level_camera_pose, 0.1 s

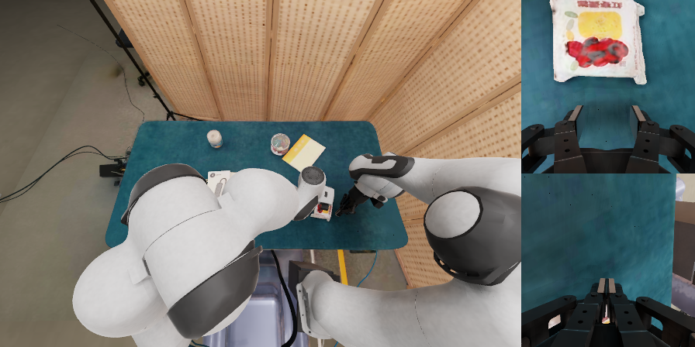R 369 808 126, -40 78 -49, -23 -60 -77, 1. L 221 805 165, 19 98 -7, -29 -1 -96, 45. Camera 846, 0 93 37, 100 0 0
R592702282460578451477440423001 L555701291519598493471499404045

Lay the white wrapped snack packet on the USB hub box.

R592705283461579452477441422000 L558705292519598493472499404045
